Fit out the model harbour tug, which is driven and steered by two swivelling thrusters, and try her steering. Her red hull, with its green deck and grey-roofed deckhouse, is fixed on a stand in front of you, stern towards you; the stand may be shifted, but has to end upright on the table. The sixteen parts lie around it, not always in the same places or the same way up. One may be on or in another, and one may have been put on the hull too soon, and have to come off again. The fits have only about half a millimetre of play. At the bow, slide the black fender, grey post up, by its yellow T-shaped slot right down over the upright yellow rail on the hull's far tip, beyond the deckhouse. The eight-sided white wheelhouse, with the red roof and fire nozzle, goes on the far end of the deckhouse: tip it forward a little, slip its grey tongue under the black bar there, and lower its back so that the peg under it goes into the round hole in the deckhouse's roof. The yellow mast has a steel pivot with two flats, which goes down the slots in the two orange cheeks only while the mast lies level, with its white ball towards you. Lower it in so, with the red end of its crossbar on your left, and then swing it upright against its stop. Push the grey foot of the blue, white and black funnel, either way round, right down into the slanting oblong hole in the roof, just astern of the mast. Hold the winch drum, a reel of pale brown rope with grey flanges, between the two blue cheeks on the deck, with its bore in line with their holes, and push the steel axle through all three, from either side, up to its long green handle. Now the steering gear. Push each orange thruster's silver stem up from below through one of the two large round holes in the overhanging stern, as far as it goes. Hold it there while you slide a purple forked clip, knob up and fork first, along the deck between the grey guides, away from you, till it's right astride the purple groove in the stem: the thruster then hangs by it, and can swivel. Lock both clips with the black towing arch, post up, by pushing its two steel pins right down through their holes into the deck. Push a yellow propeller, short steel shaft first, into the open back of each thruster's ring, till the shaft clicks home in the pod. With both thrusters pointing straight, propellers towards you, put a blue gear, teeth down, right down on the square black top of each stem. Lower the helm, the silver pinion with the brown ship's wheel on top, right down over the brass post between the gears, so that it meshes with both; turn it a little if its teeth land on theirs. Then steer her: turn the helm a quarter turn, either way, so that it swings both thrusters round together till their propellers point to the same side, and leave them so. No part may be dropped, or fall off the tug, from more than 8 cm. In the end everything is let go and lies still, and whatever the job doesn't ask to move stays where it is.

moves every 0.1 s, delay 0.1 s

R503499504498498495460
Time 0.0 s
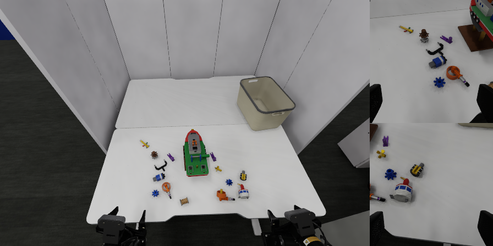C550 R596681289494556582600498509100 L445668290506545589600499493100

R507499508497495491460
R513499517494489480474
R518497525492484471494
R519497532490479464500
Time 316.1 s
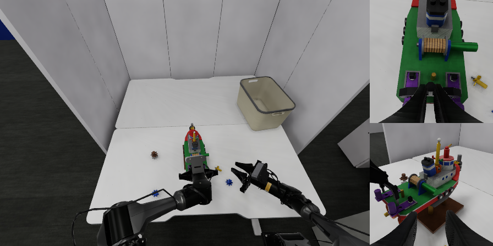C550 R556676334424517563565508576031 L507680339493566575599493515009

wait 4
L500500501
L500501502
L500502502500499501492
L500503502
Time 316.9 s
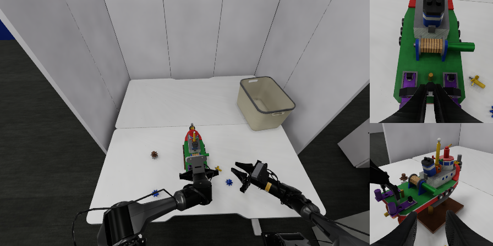C550 R556676334424517563565508576031 L508680339494565576599493514009

L500503502
L501502502
L501501502500500501492
L500501501
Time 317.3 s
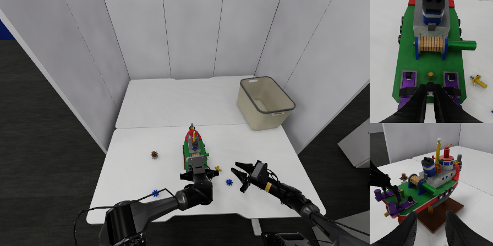C550 R556676334424517563565508576031 L508682339493565575599494514009

L500502501
L500502501499500501492
L500501501
hold
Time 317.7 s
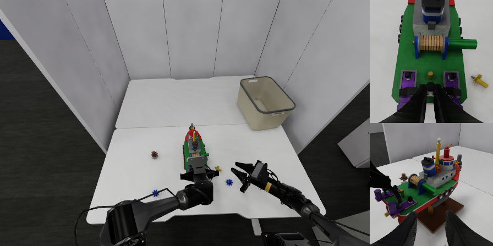C550 R556676334424517563565508576031 L509683339493565575599494514009

hold
hold
hold
L499501501
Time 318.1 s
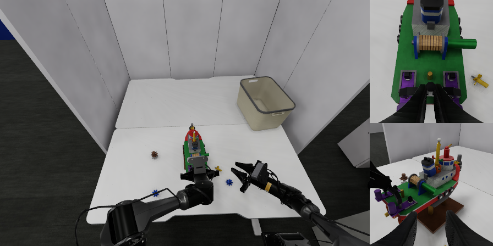C550 R556676334424517563565508576031 L509683340493565575599495514009

L499504501
L499506501499499501492
L500509501499499502492
L500509501
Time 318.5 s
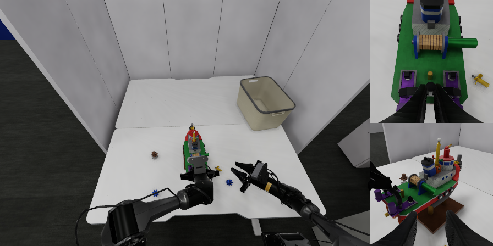C550 R556676334424517563565508576031 L509684340492566575599496514009

L500507500
L500507500
L500508501499500501492
L500509501
L500509501
L500508500
L500508500
L500508500
L500508500
L500508500
L500506500
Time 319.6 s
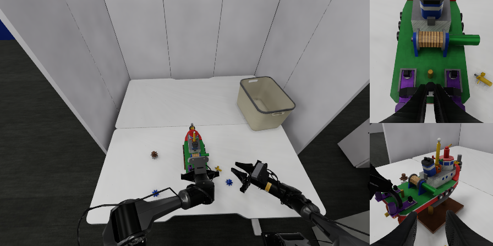C550 R556676334424517563565508576031 L509685340491566574599497514009

L499502500
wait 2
R504500510501504499505 L499500500500500500518
R508499521503508497505 L500498500500499500518
R521502543504517492500 L500498500500500500514
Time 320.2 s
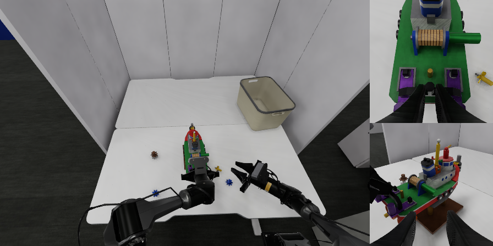C550 R556675334425516564566507575034 L509686340491567574599497514018

R532506562504525488500 L499498500
R541519570498530482500 L500493498
R545532569492532478500 L500488495
R537552552480527476500 L499478495501501500500
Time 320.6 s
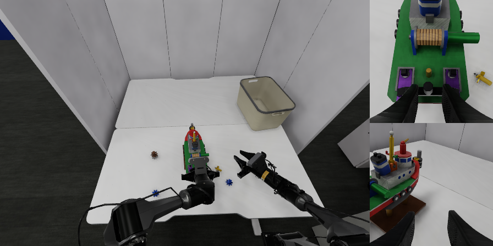C550 R565677352447523581583495556036 L509686340492567574599497514026

R526568535470521476500 L497469494502502500500
R502576508462510481500 L489466509505509498500
R481578487457500486500 L481469524509516497500
R461567470458491494500 L472478532512525497500
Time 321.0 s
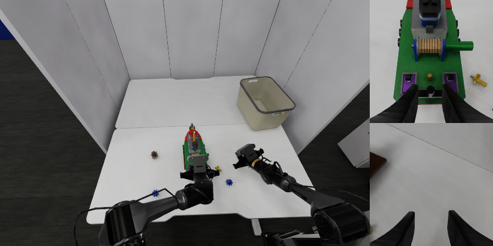C550 R571697361474558577591488540036 L508679341496565576599495509026

R450555462461485499500 L469484532515531498500
R452536465471485503500 L469490515516535499500
R460522472479487505500 L471494499515537500500
R477510484489493503500 L476500476514538500500
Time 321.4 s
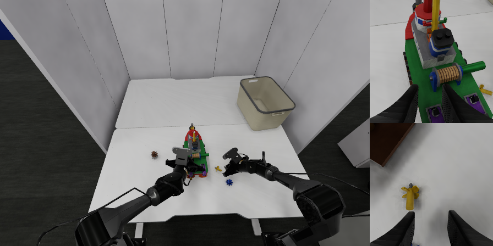C550 R559712353468582547585503553036 L498676350519556581598492483026

R489505493494496502500 L481504461513539500500
R496502498497498501500 L487509445512538499500
R498502500 L492513433509537498500
L497510440507529498500
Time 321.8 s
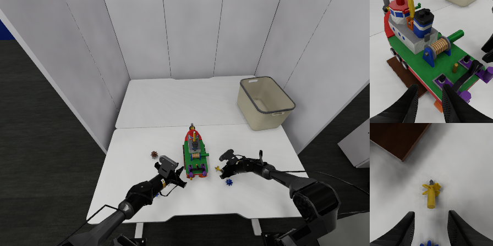C550 R553714349463585538582510557036 L491680339555545570580495440026

L501505453506521498500
L501499475505511499500
L501497489504505500500
L500496498503502500500
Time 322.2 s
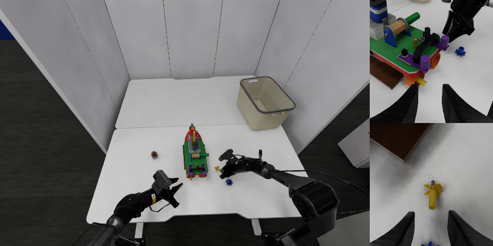C550 R553714349463585536581511558036 L492683324570541558565495424026

L499496500
L499496500
L499496500
L499497500
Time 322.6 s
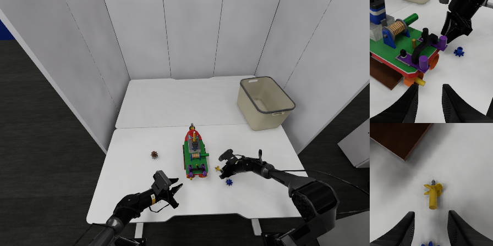C550 R553714349463585536581511558036 L492682324571541557564495423026

L500498500
hold
hold
hold
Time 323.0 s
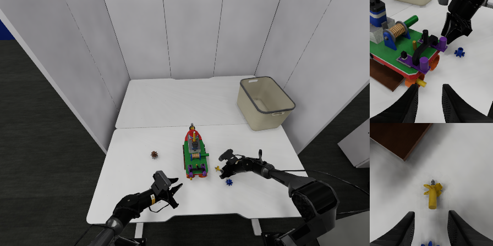C550 R553714349463585536581511558036 L492682324571540557564497423026

R499505501
R497510502501501500500
R496516504
R496518506
